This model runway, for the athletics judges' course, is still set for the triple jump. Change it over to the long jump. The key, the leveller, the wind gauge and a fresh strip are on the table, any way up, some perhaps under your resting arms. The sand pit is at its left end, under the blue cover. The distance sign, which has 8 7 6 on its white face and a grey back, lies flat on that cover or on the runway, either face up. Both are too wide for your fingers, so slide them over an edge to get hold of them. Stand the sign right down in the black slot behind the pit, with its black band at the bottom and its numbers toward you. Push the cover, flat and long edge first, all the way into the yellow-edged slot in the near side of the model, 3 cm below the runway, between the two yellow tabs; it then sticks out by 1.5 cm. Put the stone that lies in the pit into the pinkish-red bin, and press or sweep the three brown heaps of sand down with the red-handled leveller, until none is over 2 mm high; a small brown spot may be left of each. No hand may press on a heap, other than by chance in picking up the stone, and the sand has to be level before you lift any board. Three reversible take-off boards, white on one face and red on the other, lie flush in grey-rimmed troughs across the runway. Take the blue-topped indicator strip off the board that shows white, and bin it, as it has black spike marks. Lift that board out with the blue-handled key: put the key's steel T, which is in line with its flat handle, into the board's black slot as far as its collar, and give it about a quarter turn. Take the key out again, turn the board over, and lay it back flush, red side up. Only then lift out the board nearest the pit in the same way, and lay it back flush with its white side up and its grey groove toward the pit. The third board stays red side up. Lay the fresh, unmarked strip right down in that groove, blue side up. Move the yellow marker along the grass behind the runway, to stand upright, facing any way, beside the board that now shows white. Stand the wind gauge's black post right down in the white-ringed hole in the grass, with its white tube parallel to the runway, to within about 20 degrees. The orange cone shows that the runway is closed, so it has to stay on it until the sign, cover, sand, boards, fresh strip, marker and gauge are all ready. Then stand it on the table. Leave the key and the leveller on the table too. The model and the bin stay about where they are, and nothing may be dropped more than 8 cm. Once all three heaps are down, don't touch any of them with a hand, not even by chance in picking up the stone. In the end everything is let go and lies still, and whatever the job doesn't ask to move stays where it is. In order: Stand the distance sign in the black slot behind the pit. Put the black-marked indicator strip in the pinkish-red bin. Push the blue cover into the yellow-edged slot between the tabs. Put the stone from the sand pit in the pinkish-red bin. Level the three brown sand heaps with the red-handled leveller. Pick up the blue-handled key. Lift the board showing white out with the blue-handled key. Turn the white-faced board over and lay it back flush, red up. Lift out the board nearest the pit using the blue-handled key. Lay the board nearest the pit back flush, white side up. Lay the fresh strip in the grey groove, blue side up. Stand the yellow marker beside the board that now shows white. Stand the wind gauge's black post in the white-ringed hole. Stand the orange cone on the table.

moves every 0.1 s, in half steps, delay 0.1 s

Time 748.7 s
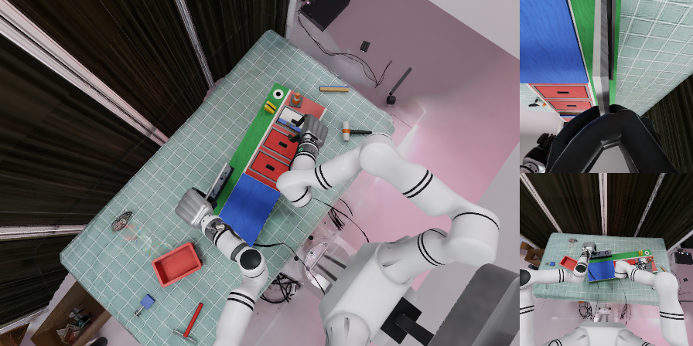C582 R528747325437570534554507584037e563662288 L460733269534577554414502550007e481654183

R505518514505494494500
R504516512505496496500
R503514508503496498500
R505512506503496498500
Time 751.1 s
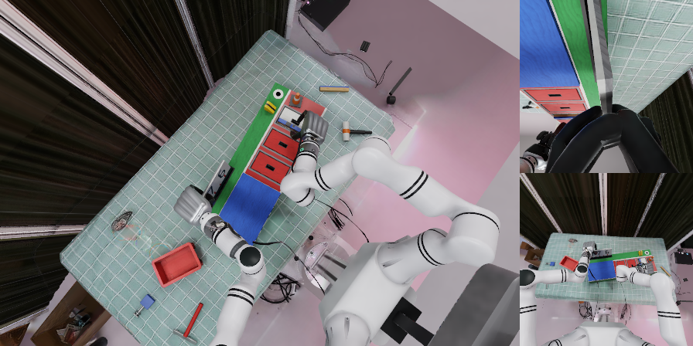C582 R530751329439571534548500588037e562667288 L458736271531576557413499549008e481658184

L520528500498504494497
L520530502498504494497
L520534502498504494497
L521534501498504494497
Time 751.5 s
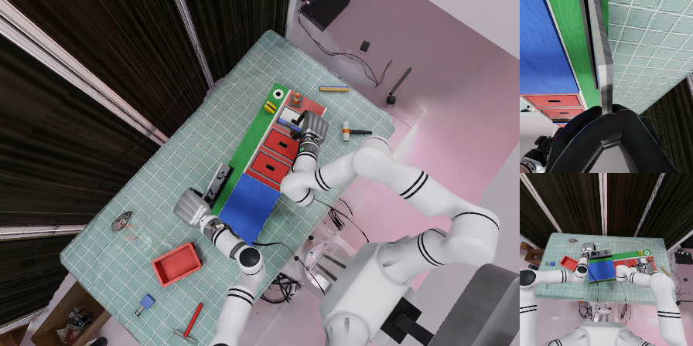C582 R530751329439571534548500588037e562667288 L457738270531576557413499549008e481659184

L522534503498504494497
L500500500500500500497
L500500500
L503496500
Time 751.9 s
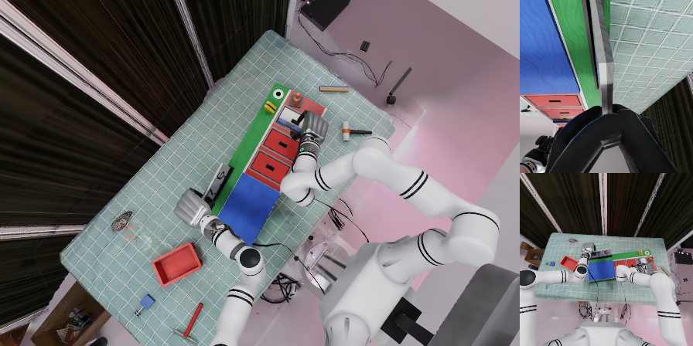C582 R530751329439571534548500588037e562667288 L457738269531576557413499549008e481659183

L501494502
L500494500
hold
L506488501500500497497
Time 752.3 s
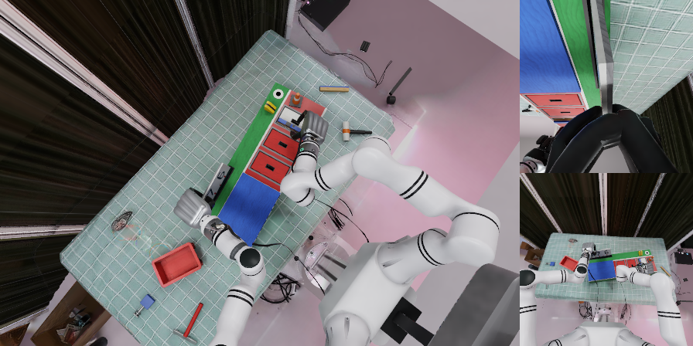C582 R530751329439571534548500588037e562667288 L458737270531576557413499549008e481659183

L511478501499500496497
L514470505499502496497
L516470505498502494497
L510482503
